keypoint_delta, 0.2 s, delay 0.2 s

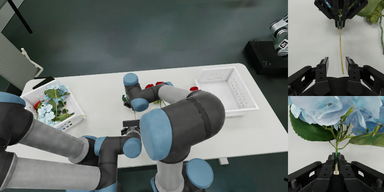R -78 898 522, 0 100 -1, 100 0 7, 4. L -76 870 378, -6 76 65, 100 1 9, 36. Camera 976, -2 82 57, 100 2 0

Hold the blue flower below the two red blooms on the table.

R500500500504500501495500500 L512542528499495509490495504
